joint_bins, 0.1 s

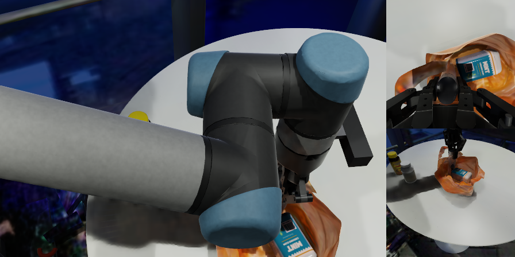R joints -202 -76 98 -111 -90 -7, 572 -89 115, 0 0 -100, -26 -97 0, 27. Camera 326 -328 730, 19 53 -83, 94 -34 0

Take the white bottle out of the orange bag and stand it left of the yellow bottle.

128 126 125 133 128 128 0
